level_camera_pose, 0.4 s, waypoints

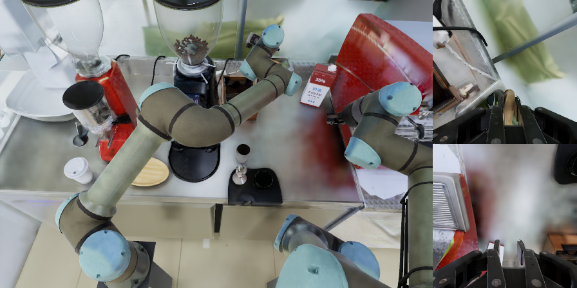R 421 655 535, 4 86 50, -100 5 0, 32. L 233 740 993, 9 74 67, 45 -63 63, 20. Camera 934, 2 83 55, 100 -2 0
R605664384504586550400505500032 L558685498509574567545437563020

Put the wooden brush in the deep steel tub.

L558685498509574567545437563004
